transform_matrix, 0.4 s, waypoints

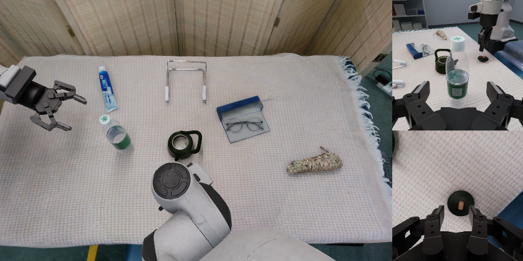R 290 34 87, 1 0 -100, -74 -68 -1, 39. L 515 358 198, -24 -89 -38, -96 26 0, 85. Camera 190 -19 858, 41 3 -91, 6 -100 0
right matrix: 0.677 -0.736 0.006 0.290 -0.736 -0.677 0.003 0.034 0.002 -0.007 -1.000 0.087; gripper: 0.039
left matrix: -0.103 -0.964 -0.244 0.515 -0.369 0.265 -0.891 0.358 0.924 -0.002 -0.383 0.198; gripper: 0.085

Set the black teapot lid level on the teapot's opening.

right matrix: 0.647 -0.763 0.004 0.278 -0.763 -0.647 0.001 0.034 0.002 -0.003 -1.000 0.086
left matrix: -0.103 -0.964 -0.244 0.515 -0.370 0.264 -0.891 0.358 0.924 -0.001 -0.384 0.198
